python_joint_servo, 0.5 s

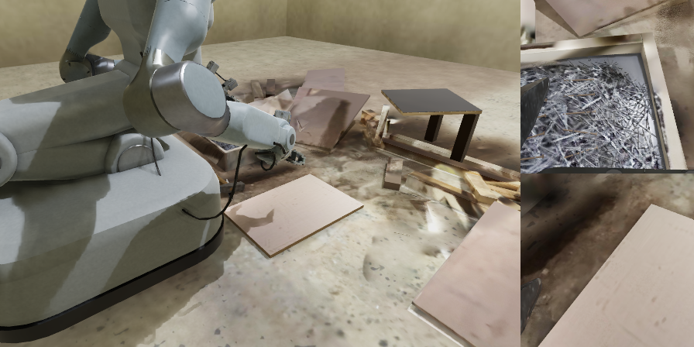R joints -104 50 23 111 20 -10 -18, 286 -173 184, 59 51 -63, 60 -80 -9, 101. L joints 92 -70 -26 -115 -17 29 -5, 415 226 226, 79 -9 -61, -14 -99 -3, 101. Camera -360 -881 685, 53 69 -50, 79 -61 0
right.servo_j([-1.816, 0.869, 0.409, 1.935, 0.344, -0.173, -0.309])
right.gripper.move(0.101)
left.servo_j([1.613, -1.215, -0.460, -2.001, -0.289, 0.506, -0.087])
left.gripper.move(0.101)

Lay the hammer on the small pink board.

right.servo_j([-1.366, 0.921, -0.099, 1.830, 0.007, -0.352, -0.565])
